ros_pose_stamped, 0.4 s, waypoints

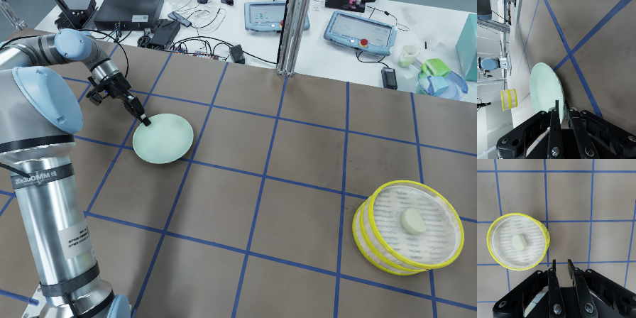R 431 -545 237, 0 -1 -100, 0 -100 1, 30. L 647 426 28, -38 -66 -64, 31 56 -77, 15. Camera 154 -10 785, 49 11 -87, 23 -97 1
right_pose: {position: {x: 0.4313, y: -0.5446, z: 0.2373}, orientation: {x: 1.000, y: 0.002, z: 0.000, w: 0.003}}
right_gripper: {position: 0.0298}
left_pose: {position: {x: 0.6472, y: 0.4261, z: 0.0277}, orientation: {x: -0.230, y: -0.877, z: 0.408, w: 0.111}}
left_gripper: {position: 0.0149}

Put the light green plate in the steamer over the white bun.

right_pose: {position: {x: 0.4313, y: -0.5446, z: 0.2373}, orientation: {x: 1.000, y: 0.002, z: -0.001, w: 0.004}}
right_gripper: {position: 0.0299}
left_pose: {position: {x: 0.6474, y: 0.4253, z: 0.0308}, orientation: {x: -0.230, y: -0.877, z: 0.408, w: 0.110}}
left_gripper: {position: 0.0000}
